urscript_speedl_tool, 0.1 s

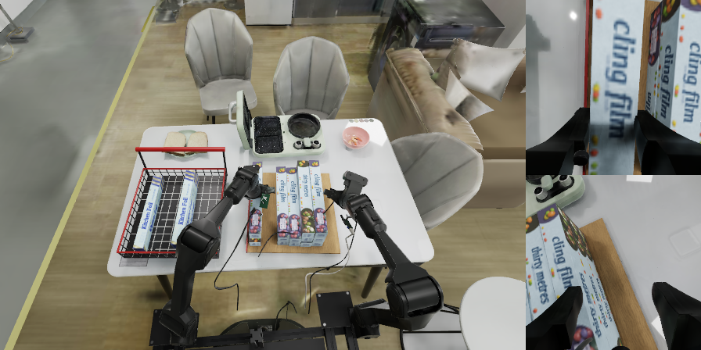R 275 858 491, 6 80 59, 93 17 -33, 68. L -37 931 542, 11 96 26, 99 -11 -2, 38. Camera 1055, -1 82 57, 100 1 0

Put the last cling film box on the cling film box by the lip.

speedl(in_tool([0.000, 0.000, 0.000, 0.00, 0.00, 0.00]), a=5) # right
rq_move(48) # right
speedl(in_tool([-0.020, -0.013, 0.070, 0.05, -0.05, 0.01]), a=5) # left
rq_move(189) # left
